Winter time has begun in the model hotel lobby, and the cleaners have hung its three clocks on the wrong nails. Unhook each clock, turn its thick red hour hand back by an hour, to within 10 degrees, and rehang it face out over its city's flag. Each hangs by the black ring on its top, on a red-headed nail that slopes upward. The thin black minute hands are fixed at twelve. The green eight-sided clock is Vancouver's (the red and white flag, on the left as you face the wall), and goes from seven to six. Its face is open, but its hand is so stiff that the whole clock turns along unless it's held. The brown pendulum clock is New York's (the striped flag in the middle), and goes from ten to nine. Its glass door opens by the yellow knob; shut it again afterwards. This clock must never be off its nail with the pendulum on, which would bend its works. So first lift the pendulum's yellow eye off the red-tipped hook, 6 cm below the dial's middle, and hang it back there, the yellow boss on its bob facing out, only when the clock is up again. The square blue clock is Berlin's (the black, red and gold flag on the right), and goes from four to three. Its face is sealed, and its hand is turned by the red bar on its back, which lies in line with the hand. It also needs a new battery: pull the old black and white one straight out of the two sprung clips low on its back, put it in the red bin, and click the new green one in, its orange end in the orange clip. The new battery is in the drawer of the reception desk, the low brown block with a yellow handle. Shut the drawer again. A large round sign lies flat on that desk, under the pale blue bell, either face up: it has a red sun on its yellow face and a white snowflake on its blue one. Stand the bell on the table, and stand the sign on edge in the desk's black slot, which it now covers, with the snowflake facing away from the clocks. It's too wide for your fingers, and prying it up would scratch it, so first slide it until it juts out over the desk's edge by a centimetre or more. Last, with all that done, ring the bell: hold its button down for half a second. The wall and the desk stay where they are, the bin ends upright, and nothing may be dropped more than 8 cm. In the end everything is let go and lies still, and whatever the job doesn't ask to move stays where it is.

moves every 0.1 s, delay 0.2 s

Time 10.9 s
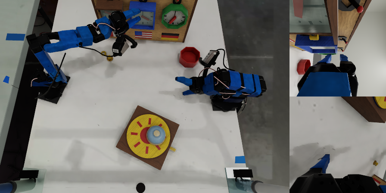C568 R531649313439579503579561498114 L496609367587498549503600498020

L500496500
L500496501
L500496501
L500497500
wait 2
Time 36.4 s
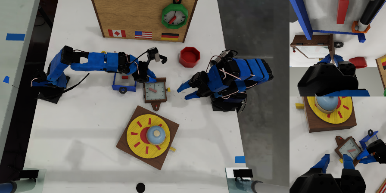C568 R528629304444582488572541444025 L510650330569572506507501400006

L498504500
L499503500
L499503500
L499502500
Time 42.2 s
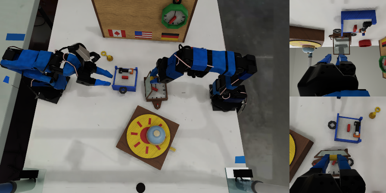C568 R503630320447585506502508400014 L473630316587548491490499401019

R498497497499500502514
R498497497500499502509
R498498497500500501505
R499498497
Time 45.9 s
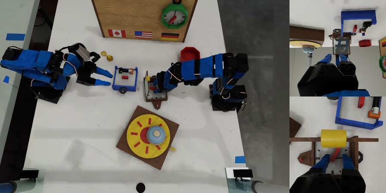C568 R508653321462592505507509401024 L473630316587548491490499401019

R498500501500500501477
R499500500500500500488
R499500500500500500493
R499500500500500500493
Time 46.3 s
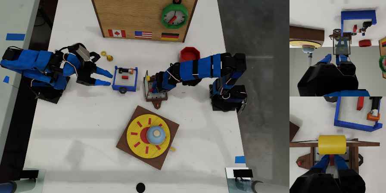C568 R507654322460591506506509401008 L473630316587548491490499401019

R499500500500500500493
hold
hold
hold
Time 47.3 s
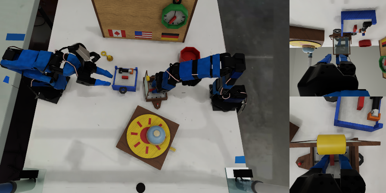C568 R507654322460592506506509401017 L473630316587548491490499401019

hold
R500499496500499501500
R501498493499498501500
R509486493
R515473493
R521462493499500504510
R524454492499501509510
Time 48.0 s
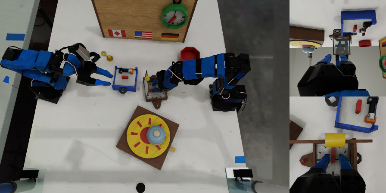C568 R508649321458590506507509401017 L473630316587548491490499401019

R501452494498502510507
R478455496498502509500
R470472498499501509500
R473494498499501506500
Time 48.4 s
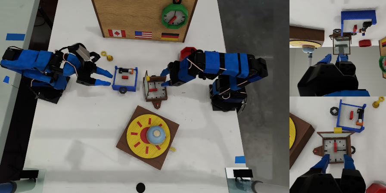C568 R512631319449586506504509400026 L473630316587548491490499401019

R485501498
R495498497
R499499497
R499500497
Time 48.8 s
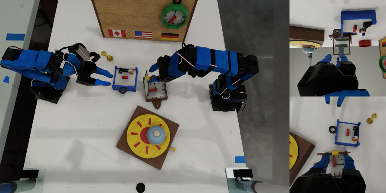C568 R504626320443582506502509400026 L473630316587548491490499401019

R500501497
R500500497
R500500498
hold
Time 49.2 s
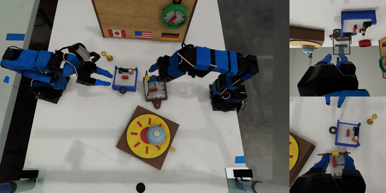C568 R504626319443582506502508400026 L473630316587548491490499401019

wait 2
R496506502
R493513505501500499500
R494511507502500499495
R496506508502501500495
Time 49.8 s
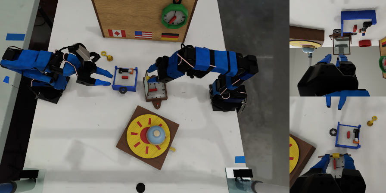C568 R502627319441581505502508400026 L473630316587548491490499401019

R498502507501501500495
R500502504501500499495
R501502503501500499495
R501502503501500499495
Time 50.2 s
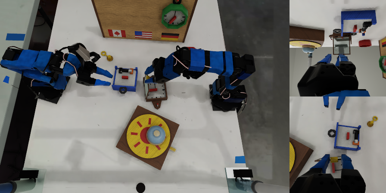C568 R500629320441581506502509400021 L473630316587548491490499401019

R501501503501500499495
R501501503501500499495
R500501503500500499495
R500501502500500499495
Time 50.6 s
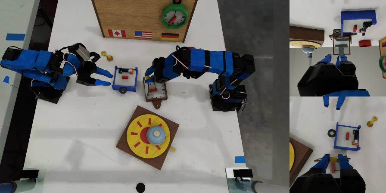C568 R500629320441581506502509400015 L473630316587548491490499401019

R501501502500500499495
R501502501500500499495
R511502502500500495509
R521502502500500490500
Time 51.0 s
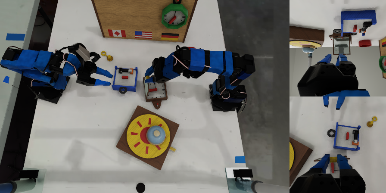C568 R500629320441581506502510400014 L473630316587548491490499401019

R524505502500500489500
R522507501500500490500
R521509501500499490500
R519511500500499491500
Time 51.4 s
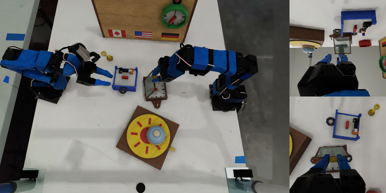C568 R507631322453588507503509401014 L473630316587548491490499401019

R517512500499500491500
R517514500499499490500
R515516500499499490500
R513518500499499490500
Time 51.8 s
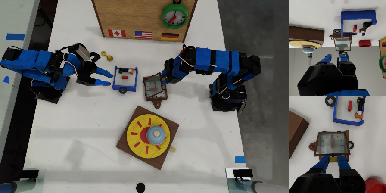C568 R515636322466594506505508400014 L473630316587548491490499401019

R510519500499499491500
R509520500499500491500
R507521500499500491500
R505520499498499491500
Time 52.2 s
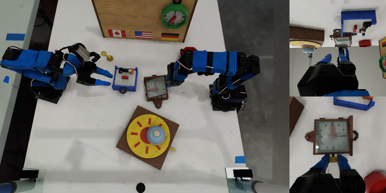C568 R520644323480598504507506400014 L473630316587548491490499401019

R502519499498499491500
R500519499498499492500
R499511500499499496500
R498504499
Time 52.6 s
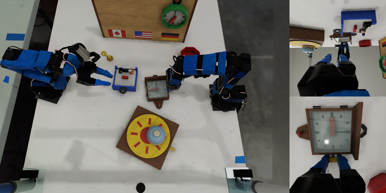C568 R522653323495600502508502400014 L473630316587548491490499401019

R497498499
R498498499
R498498499
R498498499
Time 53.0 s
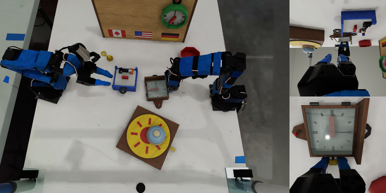C568 R522656323499600501509501400013 L473630316587548491490499401019

R498499499
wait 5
R500500500500500500514 L524506511501494501500
R500500500500500500510 L548512522500488502500
R501499497500500500506 L556513527500487501500
R502497493500499499500 L555512525500490501500
R503483500501497506500 L551513523499492501500
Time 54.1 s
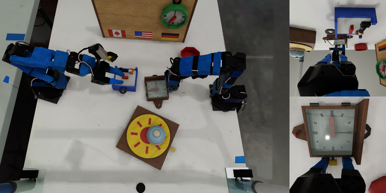C568 R522656323499600501509501400023 L485635321585552499499499400019

R504470510503496512500 L549514521499493501500
R505468521509491522500 L534517514500496500500
R505469528516489528500 L522519509
R505471529521490527500 L510511505
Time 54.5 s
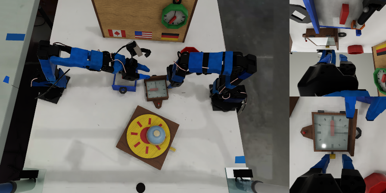C568 R521646325481598505514508401023 L505642329583555507509499400019

R506472528525492524500 L504500504
R506473527528493520500 L502497503
R506473527531495516500 L502497503
R506473526533497514500 L502497503
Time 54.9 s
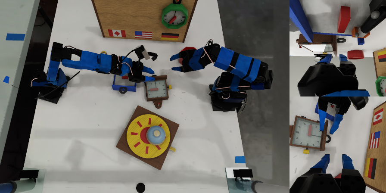C568 R523631336442576530518548414023 L508647330582557507510499400019

R506474526534500511500 L502497503
R506475525535502508500 L501498503
R506476524536504506500 L501498501
R506477524536506503500 L500499501
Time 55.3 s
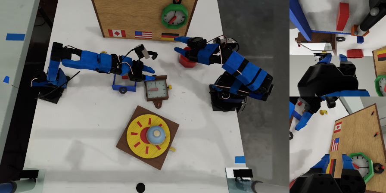C568 R525618347427538557506586450023 L509647330583556508510499401019

R506480524534508500500
R503492515518506499500
R501504504502502498500
R501506501
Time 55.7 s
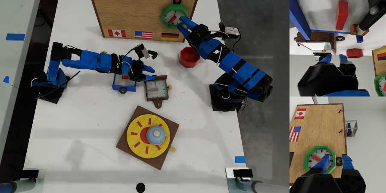C568 R527606356431498572497600500023 L509646331583555508510499401019

R501506501
R501505501
R501505501
R501502501
R501502501
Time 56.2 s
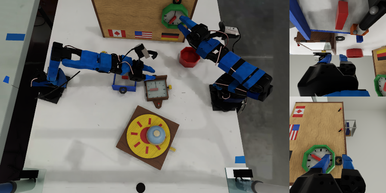C568 R527607356431498573498600501023 L509646331583555508510499401019

hold
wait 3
L503505497
L506509494499501499500
L507512495
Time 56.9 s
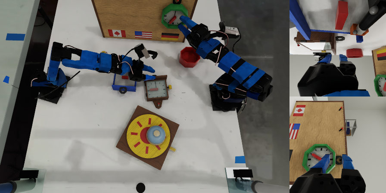C568 R527607356432499573499600501023 L509646331583555508510499401019

L506511497
L504507502500499500495
L502503508500498500495
L501501506500498500483
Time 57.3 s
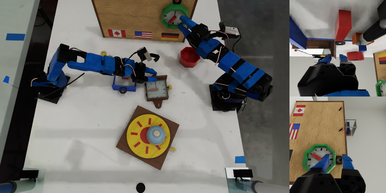C568 R527607356432499573499600501023 L511651331583555508510499401018

L500501502500499500485
L499502500500500501494
hold
hold
